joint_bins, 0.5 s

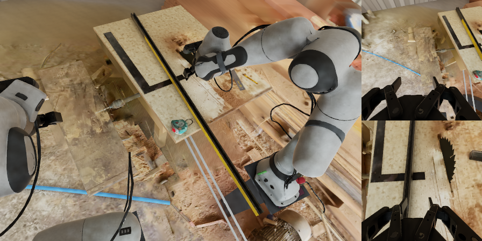R joints 33 17 -16 -127 11 158 1, 592 -211 127, 25 6 -97, 12 -99 -3, 62. L joints -10 -67 19 -161 21 122 -5, 344 449 397, 47 1 -88, -1 -100 -1, 88. Camera -75 253 992, 43 -30 -85, -39 -91 12

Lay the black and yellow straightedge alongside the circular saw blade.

138 133 126 134 124 131 145 178 128 128 128 128 128 128 128 255
